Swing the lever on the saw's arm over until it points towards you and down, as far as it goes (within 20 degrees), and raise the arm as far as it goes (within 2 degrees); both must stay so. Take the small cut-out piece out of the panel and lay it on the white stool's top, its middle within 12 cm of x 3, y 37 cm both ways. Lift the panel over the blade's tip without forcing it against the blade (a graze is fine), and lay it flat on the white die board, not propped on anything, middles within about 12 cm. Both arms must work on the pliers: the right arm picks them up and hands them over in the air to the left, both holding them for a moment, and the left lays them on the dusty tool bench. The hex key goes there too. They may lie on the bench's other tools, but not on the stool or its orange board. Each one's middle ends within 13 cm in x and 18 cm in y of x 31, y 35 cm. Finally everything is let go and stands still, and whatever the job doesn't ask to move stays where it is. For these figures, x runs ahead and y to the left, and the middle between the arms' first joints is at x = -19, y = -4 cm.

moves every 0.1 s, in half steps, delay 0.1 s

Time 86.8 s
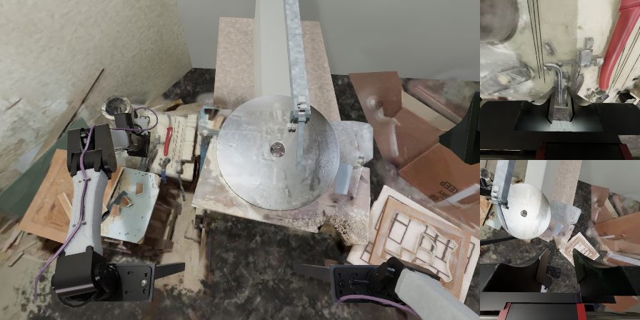C572 R589609298482578560596502526053 L406782351505595532600498491025

L503410484500498500500
L502368498506496501500
L505332507518492504514
L509320516527488506514
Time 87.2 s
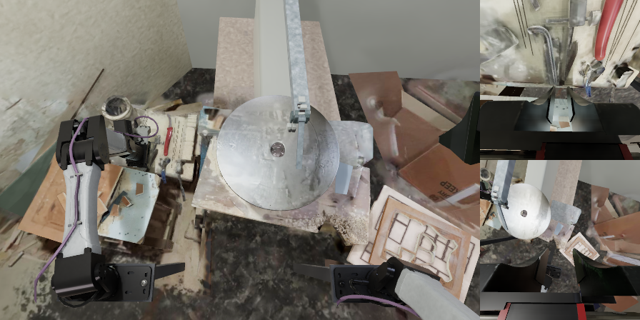C572 R589609298482578560596502526053 L409772336507597522600495493030

L518334504527486506518
L523358488524484505510
L517396495520486504509
L509420504518488504500
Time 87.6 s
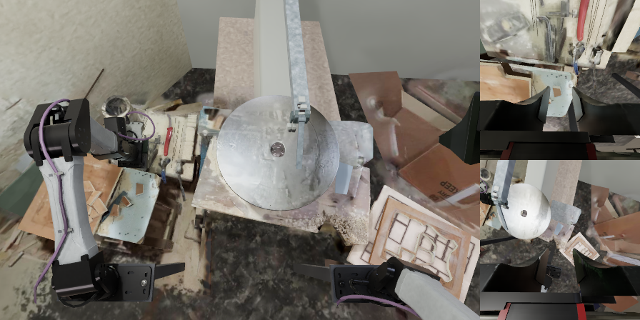C572 R589609298482578560596502526053 L414750328504596527600496498049

L499446526516492503500
L494458531514494503500
L492466537514496503500
L493468533512498502500
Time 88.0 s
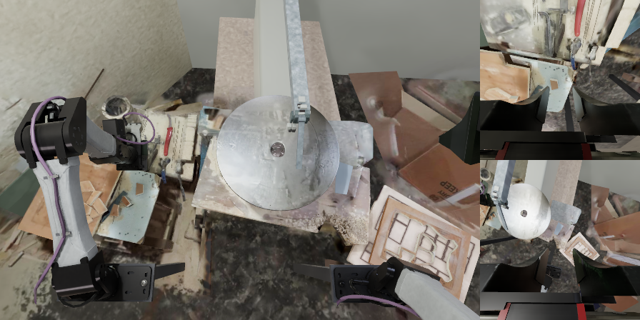C572 R589609298482578560596502526053 L414747327503596529600497501051

L494468531511498504500
L494468531511498504500
L494472529510498502500
L498482522508500502500
